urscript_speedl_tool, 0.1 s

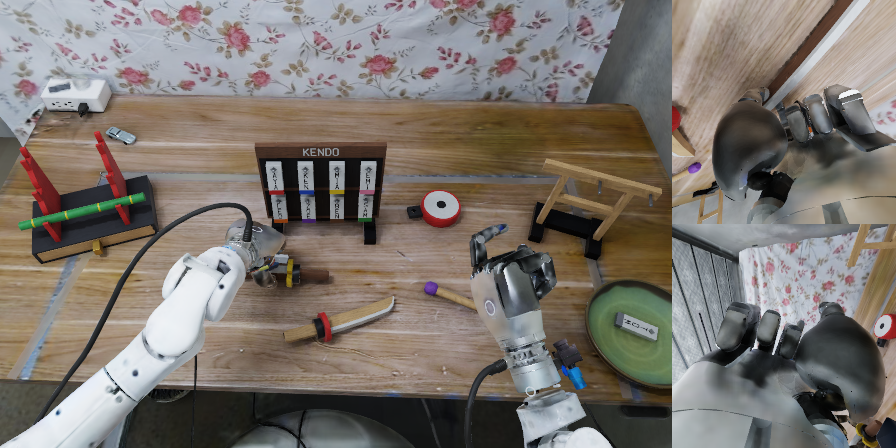R 258 621 406, 31 22 93, 66 65 -37, 35, tips 30 -136 246, 30 -181 245, 29 -143 144, 51 -138 138, 63 -148 117. L -119 854 482, -5 100 -1, 2 1 100, 10, tips -38 159 225, -39 181 226, -14 157 133, 6 160 130, 24 168 117. Camera 877, 0 82 57, 100 0 0

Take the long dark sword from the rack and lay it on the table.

speedl(in_tool([0.000, 0.000, 0.000, 0.00, 0.00, 0.00]), a=5) # right
rq_move(157) # right
set_thumb([0.000, 0.000, 0.000]) # right
set_index([0.000, 0.000, 0.000]) # right
set_middle([0.000, 0.000, 0.000]) # right
set_ring([0.000, 0.000, 0.000]) # right
set_little([0.000, 0.000, 0.000]) # right
speedl(in_tool([-0.009, 0.014, -0.008, -0.64, -0.14, 0.03]), a=5) # left
rq_move(255) # left
set_thumb([0.000, 0.000, 0.000]) # left
set_index([0.000, 0.000, 0.000]) # left
set_middle([0.000, 0.000, 0.000]) # left
set_ring([0.000, 0.000, 0.000]) # left
set_little([0.000, 0.000, 0.000]) # left
